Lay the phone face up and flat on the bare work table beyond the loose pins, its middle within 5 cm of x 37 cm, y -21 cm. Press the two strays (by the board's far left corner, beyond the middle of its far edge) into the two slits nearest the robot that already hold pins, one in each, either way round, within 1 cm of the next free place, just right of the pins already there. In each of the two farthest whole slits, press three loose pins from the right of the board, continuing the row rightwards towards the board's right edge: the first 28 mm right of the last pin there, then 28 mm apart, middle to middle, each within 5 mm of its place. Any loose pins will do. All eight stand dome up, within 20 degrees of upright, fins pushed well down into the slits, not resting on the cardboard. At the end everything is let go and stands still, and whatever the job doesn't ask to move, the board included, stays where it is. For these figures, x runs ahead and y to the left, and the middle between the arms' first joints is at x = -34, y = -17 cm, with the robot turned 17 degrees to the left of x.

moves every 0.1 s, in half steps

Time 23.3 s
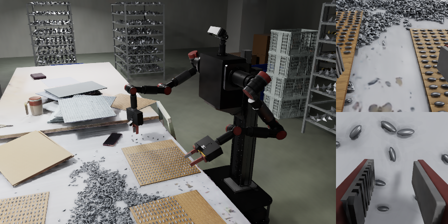C520 R446709722503600502442500582028e498644765 L526687589414541469465497594070e657669635

R532524501500548500500
R531536507500526500500
R532546512
R518528509
R506508502
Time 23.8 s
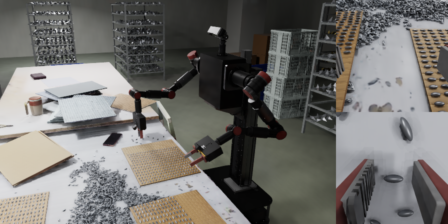C520 R453717724504600502457500590028e504652766 L526687589414541469465497594070e657669635

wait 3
R500502500
R501506503
R503508503500502500500
R504506501
R502504501
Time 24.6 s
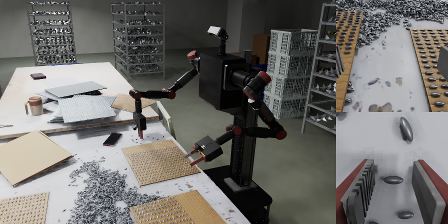C520 R453717724504600502457500590028e505652766 L526687589414541469465497594070e657669635

R502506501
R504506501
R504506501
R504506501498502499500
R503506503
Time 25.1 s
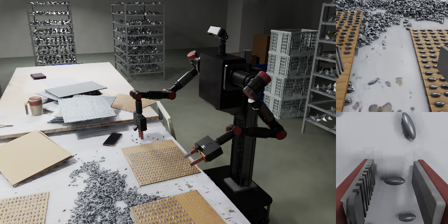C520 R454719724504600501457500590028e506653767 L526687589414541469465497594070e657669635

R504508501
R504508501
R504506501
R504506501
R502504501
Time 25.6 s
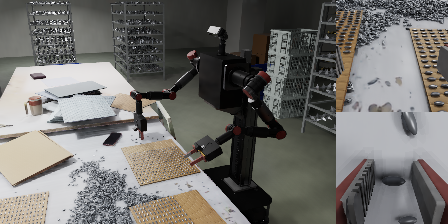C520 R455720724504600501457500590028e506654767 L526687589414541469465497594070e657669635

R502504501
R502504501
R504504501
hold
R502504501
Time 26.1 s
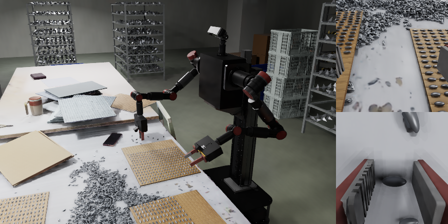C520 R455721725504600501457501590028e507655767 L526687589414541469465497594070e657669635

R502504501
R502504501
R502504501
R504504501
R500500500
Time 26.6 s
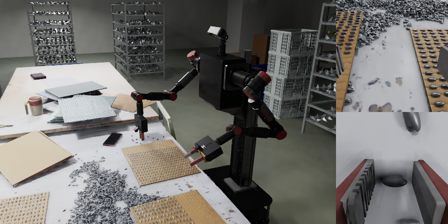C520 R455721725503600501457501590028e507655767 L526687589414541469465497594070e657669635

R500500500
R502500501
hold
R500500500500500500488
R500500500500500500488
R502500501500500500493
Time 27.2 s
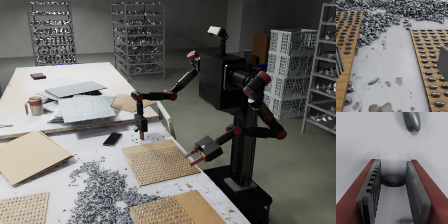C520 R455721725503600501457501590018e507655767 L526687589414541469465497594070e657669635

hold
hold
hold
R495476490499500504500
R492452482497500508500
R479454452491500520500
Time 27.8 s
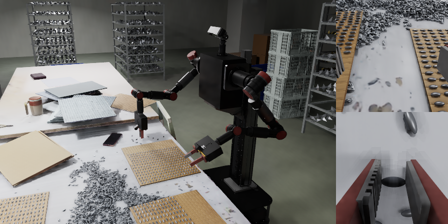C520 R454716722499600499458500591018e508655766 L526687589414541469465497594070e657669635

R469464422486502531500
R466476408482502536500
R464484408482502538500
R464488408483502541500
R464486406482500542500
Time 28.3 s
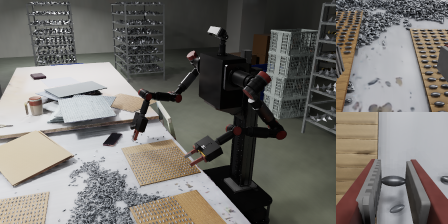C520 R443710699464592485460500592018e516657761 L526687589414541469465497594070e657669635

R466486407483500541500
R466486408484502537500
R469498412486500531500
R474512416488500527500
R484526439493500514500
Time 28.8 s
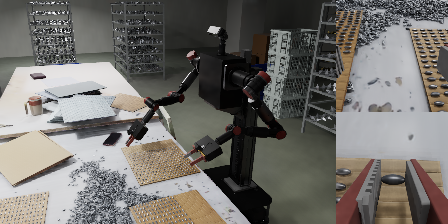C520 R436711676439575474462500592018e520655755 L526687589414541469465497594070e657669635

R495534462
R498518482
R500502496
hold
hold
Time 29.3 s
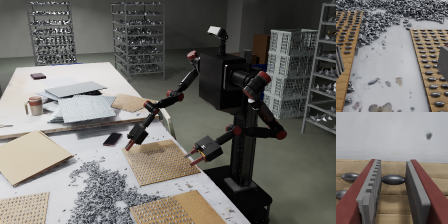C520 R435715673439575474461500592018e519651752 L526687589414541469465497594070e657669635

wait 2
R500502496
R499506491
R496506492
R496506492
R498506493
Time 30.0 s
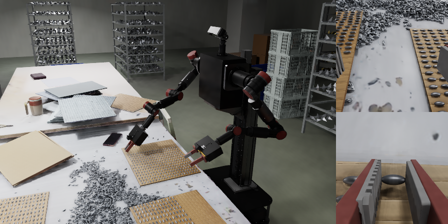C520 R435716672439575474461501592018e518649751 L526687589414541469465497594070e657669635

R500506494
R500506496
R497506497
R498506499
R500504500
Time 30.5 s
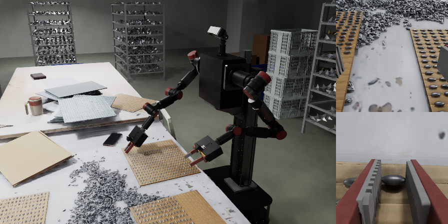C520 R434718671439575474461501592018e517647750 L526687589414541469465497594070e657669635

hold
hold
hold
hold
R500500500500500500504
hold
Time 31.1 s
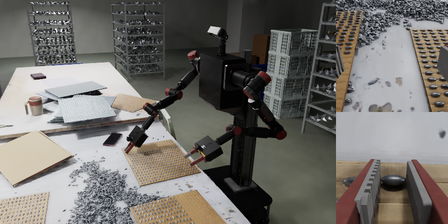C520 R434718671439575474461501592020e517647750 L526687589414541469465497594070e657669635

hold
hold
hold
hold
R500474511501502496500
R503446520503502492500
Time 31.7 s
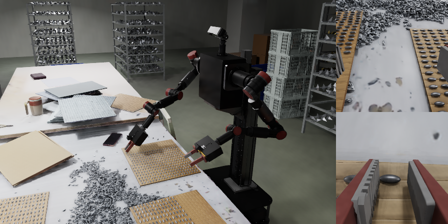C520 R435714672440576475461500592021e517649751 L526687589414541469465497594070e657669635

R508456558506504483500
R512478596507506475500
R512496611509510469506
R514504612510510467506
R515504610511510466500
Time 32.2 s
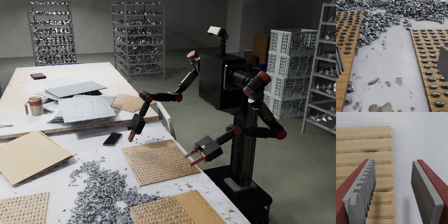C520 R438710697460590485468501595027e516654758 L526687589414541469465497594070e657669635

R514504612511510464500
R515504610511510464500
R511500609511510464500
R513500609511508466500
R510498610509508469500
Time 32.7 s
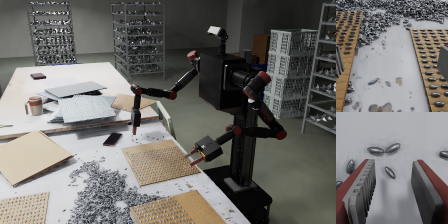C520 R442710726490599497476500597027e507653766 L526687589414541469465497594070e657669635

R520512603508508473500
R523522598508508477500
R530536558505504487500
R530546522
R519530505
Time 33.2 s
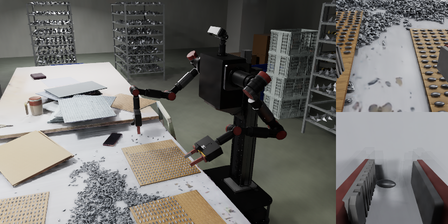C520 R449718742504600502481499598027e506657774 L526687589414541469465497594070e657669635

R506508502
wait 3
R503502499
R505504498
R506504496
R506504496500502500500
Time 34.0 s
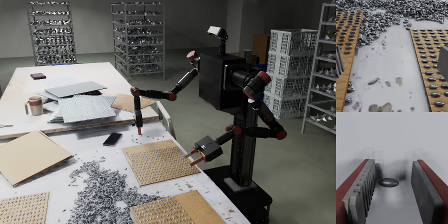C520 R450719742504600502481499598027e507658774 L526687589414541469465497594070e657669635

R503504497
R505504498
R505504498500502500500
R505506498
R504504500
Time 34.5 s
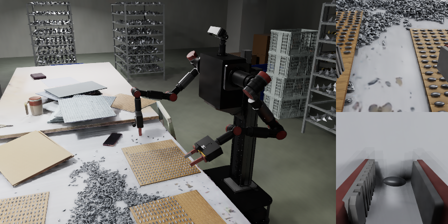C520 R451720741504600501482500598027e508659773 L526687589414541469465497594070e657669635

R504504500
R504504500500502500500
R503504499
R502502501
R502502501
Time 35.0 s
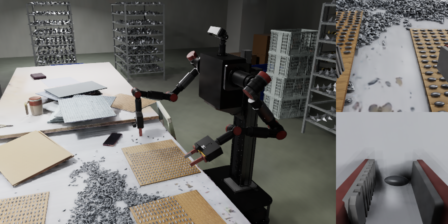C520 R452720741504600501482500598027e509659773 L526687589414541469465497594070e657669635

R502504501
R502504501
R502504501
R502502501
R500500500
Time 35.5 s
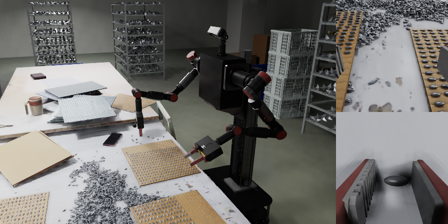C520 R452721741503600501483500598027e509660773 L526687589414541469465497594070e657669635

hold
hold
hold
R500500500500500500488
R500500500500500500488
R502500501500500500494
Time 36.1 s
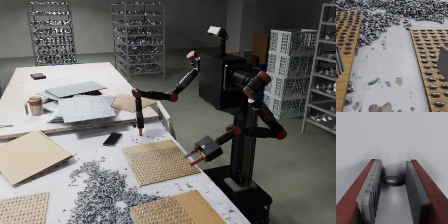C520 R452721741503600501483500598018e509660773 L526687589414541469465497594070e657669635

hold
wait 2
R495474485499498504500
R491448473497498509500
R478456439494494521500
R470472408491492531500
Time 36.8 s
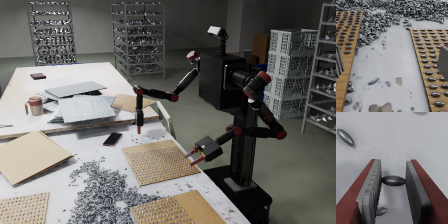C520 R449713731492600498480501598018e511659770 L526687589414541469465497594070e657669635

R467482394488488538500
R464486395487488540500
R467490394487488540500
R467490394489488543500
R469490395489488543500
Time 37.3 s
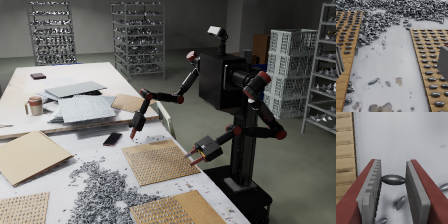C520 R438710703456589484469502595018e520660762 L526687589414541469465497594070e657669635

R467488394487488540500
R470498397489490534500
R472508398491492529500
R482526427496494516500
R494540457500498506500
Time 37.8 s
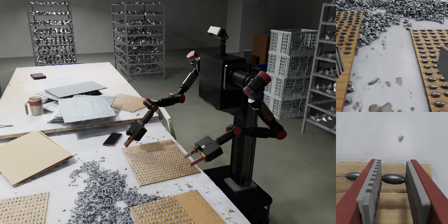C520 R432714680439575475462500593018e521656756 L526687589414541469465497594070e657669635

R499524480
R500504494
hold
hold
hold
R499502497500496500500
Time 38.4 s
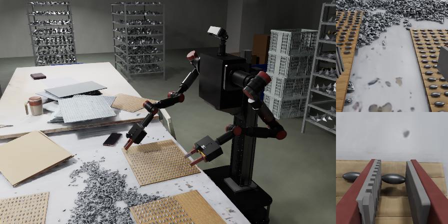C520 R432716679438574475462499592018e520655755 L526687589414541469465497594070e657669635

R498506493500492500500
R498508493498492499500
R498508493498494499500
R497506497
R499506497501496498500
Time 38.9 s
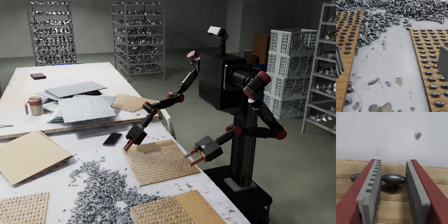C520 R432717677440574471457500590018e519655755 L526687589414541469465497594070e657669635

R501506498
R500504500
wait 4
R500502500
R500504500
hold
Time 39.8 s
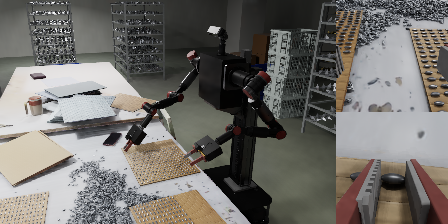C520 R432718676440574470455500590018e519654756 L526687589414541469465497594070e657669635

hold
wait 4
R500500500499500502504
R500502500
hold
hold
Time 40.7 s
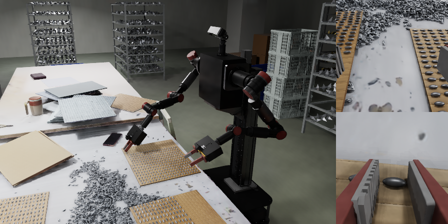C520 R432718676440574470456501590021e519655756 L526687589414541469465497594070e657669635

hold
hold
R505472510504500495500
R509446521505498491500
R526454552511496483500
R544478584517494472500
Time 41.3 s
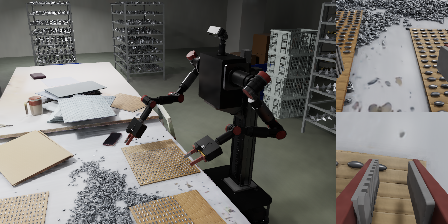C520 R436710685448581474453498588021e520656757 L526687589414541469465497594070e657669635

R549494597521492465506
R549500597522490463506
R551502600522490463500
R549502599523492461500
R549500599522492463500
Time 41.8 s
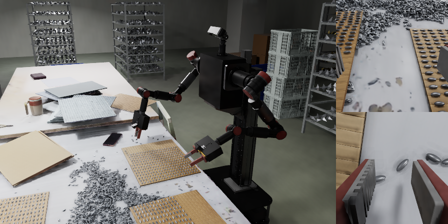C520 R450710711481598490445498584027e515657763 L526687589414541469465497594070e657669635

R547498598521490465500
R548512595519492471500
R548520588515494476500
R542536560509498486500
R529546532
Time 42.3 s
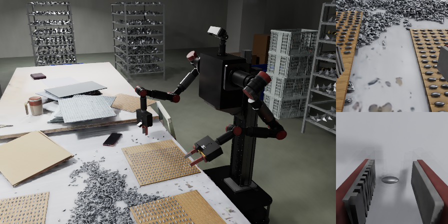C520 R461715731502600503441499581027e513660769 L526687589414541469465497594070e657669635

R515530512
R505508504
hold
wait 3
R502504501
R502506501
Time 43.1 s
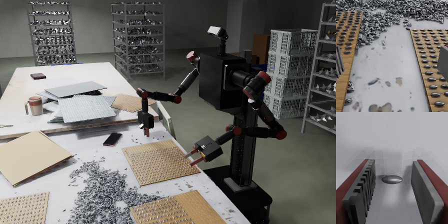C520 R463718732502600503441499581027e515662770 L526687589414541469465497594070e657669635

R502506501
R504506501
R504506501
R502504501
R501506503498500499500
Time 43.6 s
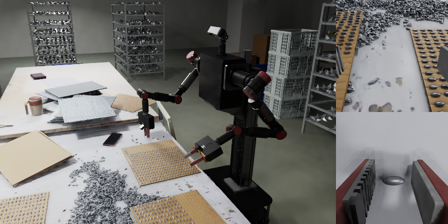C520 R464719732502600503441499581027e516663770 L526687589414541469465497594070e657669635

R501506503
R503506503
R502504501
R502504501
R502504501
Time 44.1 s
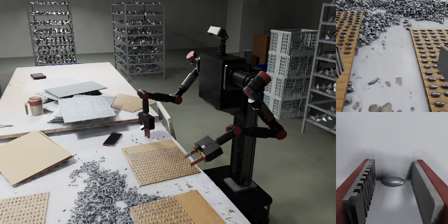C520 R464721733503600502441500580027e517663771 L526687589414541469465497594070e657669635

R502502501
R501502503
R501504503
R502504501
R502502501
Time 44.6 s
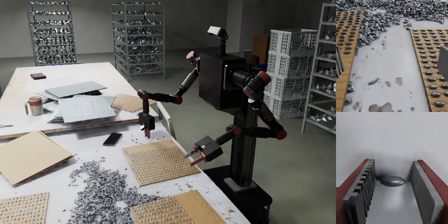C520 R464721733502600502441500581027e517664771 L526687589414541469465497594070e657669635

R500500500
hold
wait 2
R500500500500500500488
R500500500500500500488
R500500500500500500494
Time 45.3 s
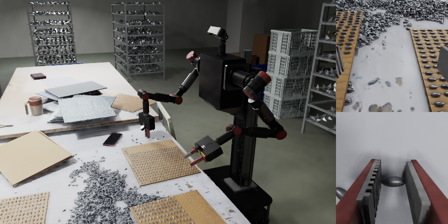C520 R464721733502600502441500581018e517664771 L526687589414541469465497594070e657669635

hold
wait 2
R493476491499502504500
R485452482495502509500
R463456455489506519500
R445470431483510528500
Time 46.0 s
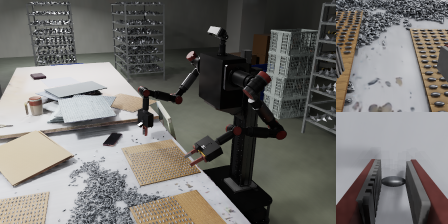C520 R459714727492600496444499583018e518663769 L526687589414541469465497594070e657669635

R436480419481512534500
R436486419480514537500
R437488417477514539500
R436490419477514539500
R436488419480512537500
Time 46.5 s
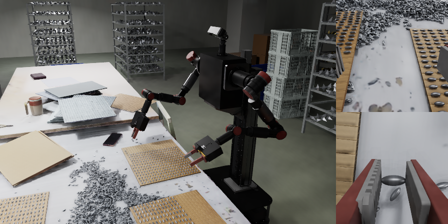C520 R440710705457588481456498590018e523663765 L526687589414541469465497594070e657669635

R438488420481512535500
R442500419483510530500
R449514419486508527500
R470526442493504514500
R492536463
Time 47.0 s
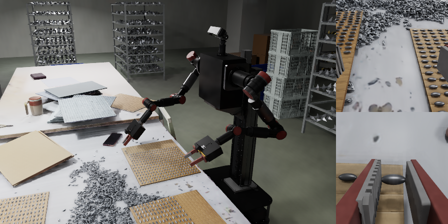C520 R429714687438575475463500593018e522659760 L526687589414541469465497594070e657669635

R498522482
R500504496
hold
hold
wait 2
R500502496
